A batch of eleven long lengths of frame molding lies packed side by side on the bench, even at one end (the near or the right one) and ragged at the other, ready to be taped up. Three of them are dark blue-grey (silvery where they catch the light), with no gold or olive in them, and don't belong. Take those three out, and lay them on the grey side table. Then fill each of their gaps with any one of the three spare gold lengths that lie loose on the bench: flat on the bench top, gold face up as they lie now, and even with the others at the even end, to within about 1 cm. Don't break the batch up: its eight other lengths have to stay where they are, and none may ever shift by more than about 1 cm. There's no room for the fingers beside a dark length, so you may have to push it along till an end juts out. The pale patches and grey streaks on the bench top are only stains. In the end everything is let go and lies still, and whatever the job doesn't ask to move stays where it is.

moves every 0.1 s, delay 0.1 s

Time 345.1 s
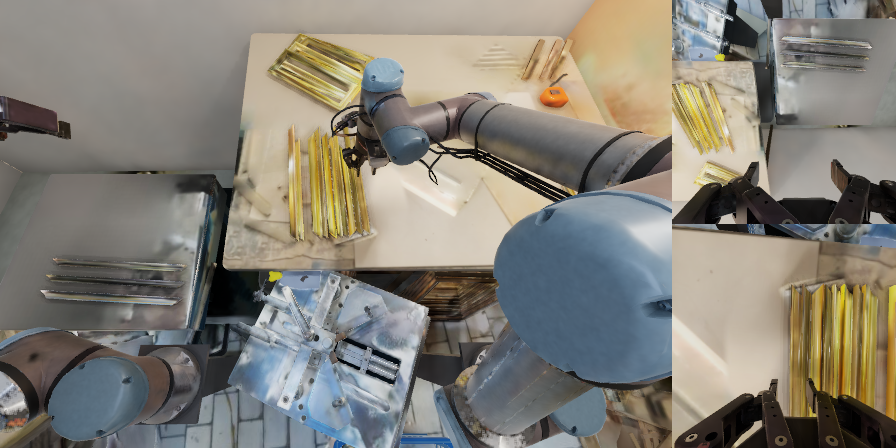C566 R528674365500600500400500490039 L389588323500589546400501499088

R613507540
R633507537
R600505525
R627506522500499500500
R654507516
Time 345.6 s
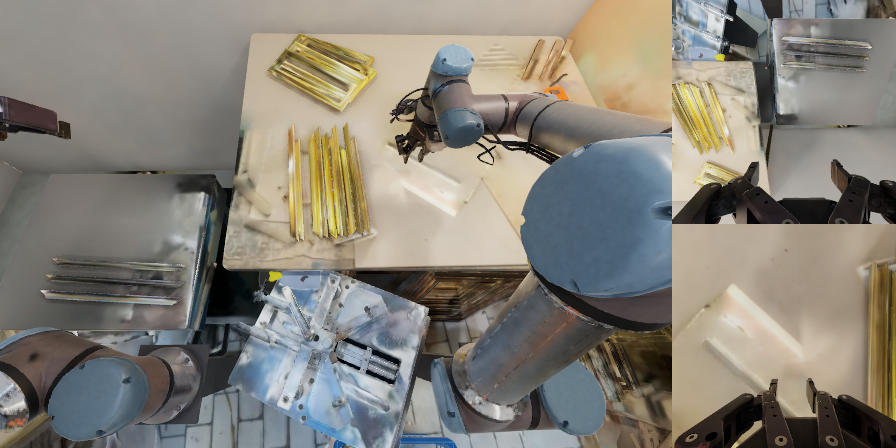C566 R565676376500600500400500490039 L389588323500589546400501499088

R629506510
R653508500
R614506496
R637507486500499499500
R603505486
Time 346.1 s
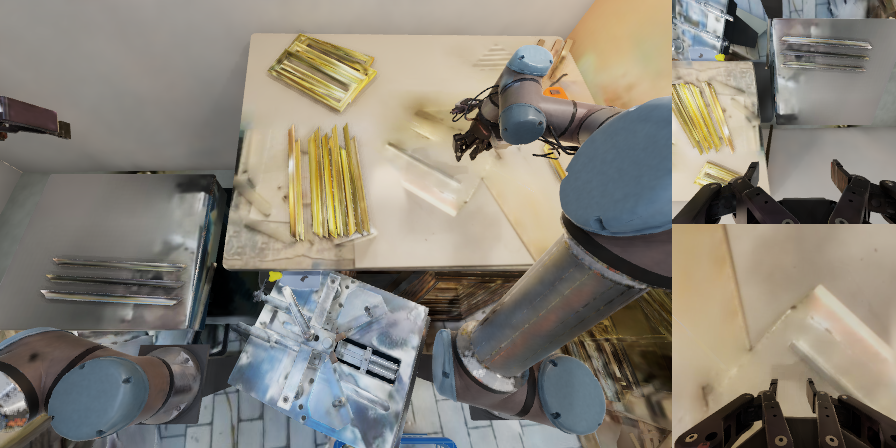C566 R606678378499600500401499490039 L389588323500589546400501499088

R628506474
R644507460
R619506464
R628506452
R627506442500499500500
